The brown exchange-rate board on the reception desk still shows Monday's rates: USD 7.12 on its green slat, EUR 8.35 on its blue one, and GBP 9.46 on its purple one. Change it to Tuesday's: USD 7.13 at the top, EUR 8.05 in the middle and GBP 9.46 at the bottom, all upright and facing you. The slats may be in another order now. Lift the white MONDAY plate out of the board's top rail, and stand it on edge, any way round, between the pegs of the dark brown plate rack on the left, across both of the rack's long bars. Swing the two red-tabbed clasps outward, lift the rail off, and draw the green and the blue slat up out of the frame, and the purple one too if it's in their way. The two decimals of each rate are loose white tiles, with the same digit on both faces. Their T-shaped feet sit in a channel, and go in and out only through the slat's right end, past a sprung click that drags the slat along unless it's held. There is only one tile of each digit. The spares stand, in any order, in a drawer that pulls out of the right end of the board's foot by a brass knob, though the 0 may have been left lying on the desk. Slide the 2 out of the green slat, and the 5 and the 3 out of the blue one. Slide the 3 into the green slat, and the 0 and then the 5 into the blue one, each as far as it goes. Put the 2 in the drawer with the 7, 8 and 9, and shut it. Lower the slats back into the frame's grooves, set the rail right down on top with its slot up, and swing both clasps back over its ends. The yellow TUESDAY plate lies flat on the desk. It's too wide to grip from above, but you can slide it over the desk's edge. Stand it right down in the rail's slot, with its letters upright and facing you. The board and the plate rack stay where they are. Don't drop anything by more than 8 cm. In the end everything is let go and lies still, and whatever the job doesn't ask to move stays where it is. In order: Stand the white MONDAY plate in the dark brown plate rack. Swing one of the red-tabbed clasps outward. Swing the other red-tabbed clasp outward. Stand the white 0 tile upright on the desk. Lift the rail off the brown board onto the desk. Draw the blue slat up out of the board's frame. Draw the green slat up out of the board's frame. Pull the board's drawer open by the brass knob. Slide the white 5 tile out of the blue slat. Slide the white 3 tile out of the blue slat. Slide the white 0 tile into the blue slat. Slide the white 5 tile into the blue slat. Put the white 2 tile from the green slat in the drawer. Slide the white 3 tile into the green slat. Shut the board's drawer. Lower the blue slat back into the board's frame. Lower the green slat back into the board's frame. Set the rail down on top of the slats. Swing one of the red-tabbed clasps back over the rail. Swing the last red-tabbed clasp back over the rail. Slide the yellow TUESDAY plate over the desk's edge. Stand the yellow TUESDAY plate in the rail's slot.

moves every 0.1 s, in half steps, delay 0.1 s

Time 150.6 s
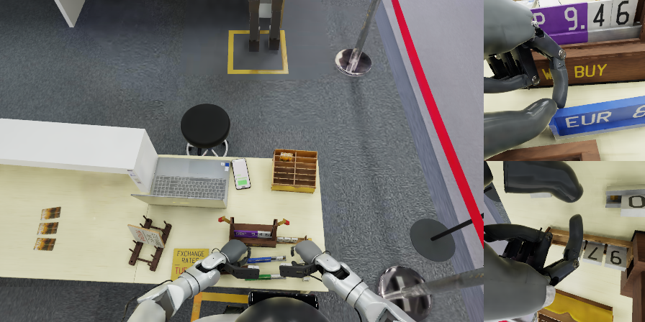C561 R556829320466594500495498600020e620768255 L511831319543590489462507408000e438768270

R530502495
R532502497498502498500
R526502498
R520502498
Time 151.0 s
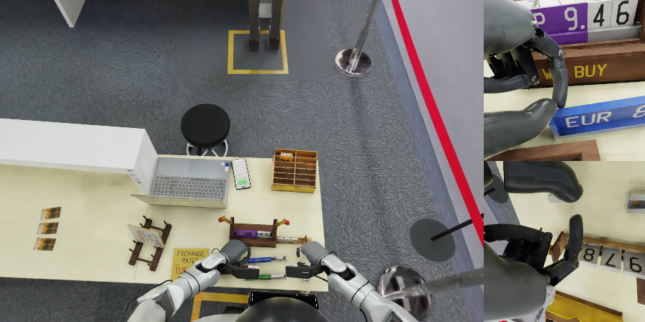C561 R562829319466594499495499600020e624767254 L511831319543590489462507408000e438768270

R518502496
R516502497
R514500499
R512500499
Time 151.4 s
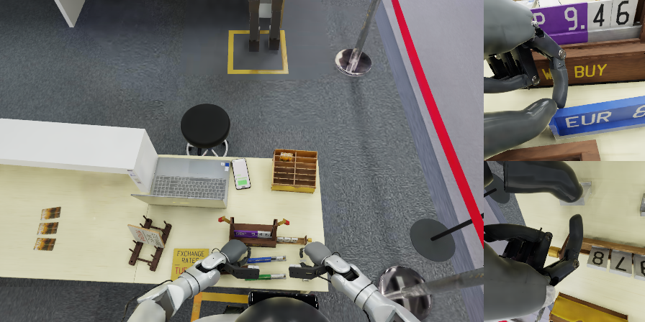C561 R566830318467594499495499600020e625766253 L511831319543590489462507408000e438768270

R512500499
R512502499
R508502499
R504500500
